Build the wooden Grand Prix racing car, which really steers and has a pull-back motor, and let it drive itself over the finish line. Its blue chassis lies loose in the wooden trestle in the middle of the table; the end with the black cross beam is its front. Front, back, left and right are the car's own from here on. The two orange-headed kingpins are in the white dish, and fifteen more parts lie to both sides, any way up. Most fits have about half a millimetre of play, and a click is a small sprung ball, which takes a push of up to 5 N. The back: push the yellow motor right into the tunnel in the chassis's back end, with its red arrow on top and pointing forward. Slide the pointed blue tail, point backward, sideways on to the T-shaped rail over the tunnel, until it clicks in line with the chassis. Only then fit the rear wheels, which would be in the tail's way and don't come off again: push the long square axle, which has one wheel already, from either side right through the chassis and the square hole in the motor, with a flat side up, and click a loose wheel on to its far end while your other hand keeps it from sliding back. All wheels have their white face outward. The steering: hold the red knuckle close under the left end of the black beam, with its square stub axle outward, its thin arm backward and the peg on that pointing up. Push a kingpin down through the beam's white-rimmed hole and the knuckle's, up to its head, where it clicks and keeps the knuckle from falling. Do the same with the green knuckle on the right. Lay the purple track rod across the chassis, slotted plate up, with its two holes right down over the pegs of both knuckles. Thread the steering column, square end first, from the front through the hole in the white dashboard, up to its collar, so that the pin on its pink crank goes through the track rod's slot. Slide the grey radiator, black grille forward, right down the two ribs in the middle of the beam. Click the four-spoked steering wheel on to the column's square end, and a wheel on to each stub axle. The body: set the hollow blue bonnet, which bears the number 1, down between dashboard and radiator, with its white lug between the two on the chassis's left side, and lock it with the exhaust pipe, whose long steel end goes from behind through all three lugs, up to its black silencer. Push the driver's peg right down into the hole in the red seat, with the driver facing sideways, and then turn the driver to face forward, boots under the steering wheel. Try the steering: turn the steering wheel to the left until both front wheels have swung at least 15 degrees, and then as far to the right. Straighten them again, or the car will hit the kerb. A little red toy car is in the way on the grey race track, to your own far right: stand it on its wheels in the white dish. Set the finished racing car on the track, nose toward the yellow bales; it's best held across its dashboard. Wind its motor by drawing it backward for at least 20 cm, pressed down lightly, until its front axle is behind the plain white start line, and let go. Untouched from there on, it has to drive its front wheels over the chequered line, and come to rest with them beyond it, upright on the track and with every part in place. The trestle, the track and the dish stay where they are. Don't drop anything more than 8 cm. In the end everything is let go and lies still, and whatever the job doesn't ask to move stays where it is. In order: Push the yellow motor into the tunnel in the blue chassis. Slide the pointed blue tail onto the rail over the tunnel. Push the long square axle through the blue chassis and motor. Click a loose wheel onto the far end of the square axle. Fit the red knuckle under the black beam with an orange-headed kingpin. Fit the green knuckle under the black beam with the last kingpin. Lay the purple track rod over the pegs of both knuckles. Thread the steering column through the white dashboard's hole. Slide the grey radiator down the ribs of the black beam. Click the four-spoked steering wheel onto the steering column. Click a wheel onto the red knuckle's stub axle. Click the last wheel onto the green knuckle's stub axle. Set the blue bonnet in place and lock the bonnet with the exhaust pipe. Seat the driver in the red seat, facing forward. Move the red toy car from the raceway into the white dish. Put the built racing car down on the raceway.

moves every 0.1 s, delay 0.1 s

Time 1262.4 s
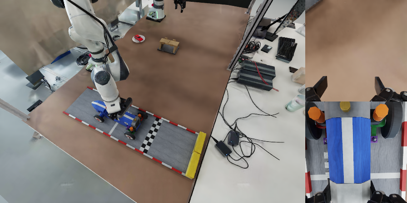C556 R439697360499600501455500411066e406558446 L562664637500600499446500584087e482551714

R446508527
R446508528
R447508528
R447508528
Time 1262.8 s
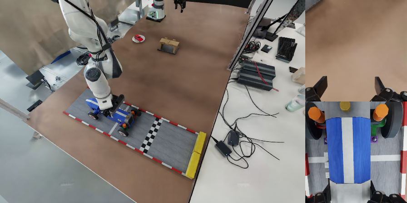C556 R428697365499600501455500410066e402554451 L562664637500600499446500584087e482551714

R447508528501497500490
R448508528
R450508527
R454508525
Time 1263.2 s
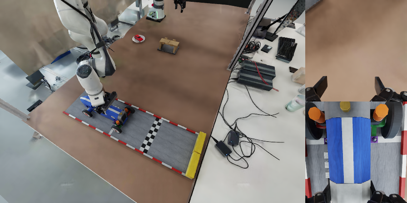C556 R416697371499600501456501410066e398552455 L562664637500600499446500584087e482551714

R459508523
R469508518
R473508516
R476508515
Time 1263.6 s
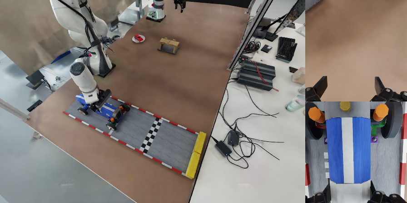C556 R409697374499600501456501410066e395550457 L562664637500600499446500584087e482551714

R477508514
R477508514
R478508514
R479508514
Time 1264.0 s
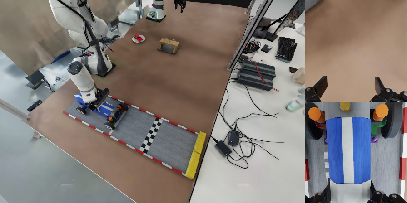C556 R406697375499600501456501410066e394550458 L562664637500600499446500584087e482551714

R479508514
R479508514
R481508513
R483508511
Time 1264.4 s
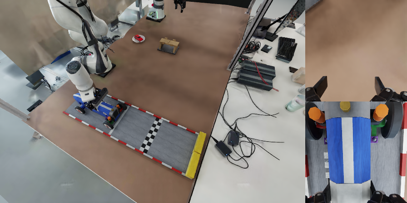C556 R404697376499600501456501410066e393549459 L562664637500600499446500584087e482551714

R486508510
R487508510
R488508509
R488508509
